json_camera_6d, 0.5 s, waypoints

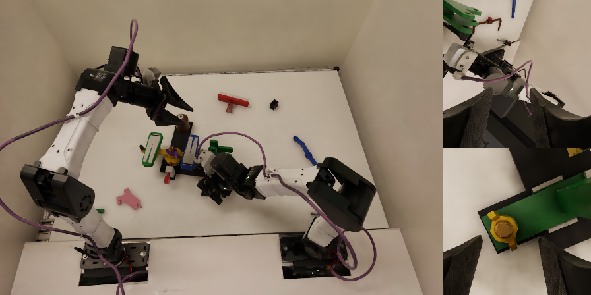R -21 132 973, -55 7 84, 52 -75 40, 69. L -102 -91 777, 79 14 60, 52 -69 -51, 46. Camera 945, -1 -51 -86
{"right": {"position": [-0.021, 0.132, 0.973], "rotation": [-0.655, -0.656, -0.374, 0.523, -0.751, 0.402], "gripper": 0.069}, "left": {"position": [-0.102, -0.091, 0.777], "rotation": [-0.340, -0.710, 0.616, 0.515, -0.689, -0.510], "gripper": 0.046}}

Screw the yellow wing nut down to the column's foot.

{"right": {"position": [-0.037, 0.131, 0.975], "rotation": [-0.625, -0.659, -0.419, 0.497, -0.750, 0.438], "gripper": 0.068}, "left": {"position": [-0.103, -0.091, 0.777], "rotation": [-0.340, -0.711, 0.616, 0.515, -0.688, -0.510], "gripper": 0.046}}
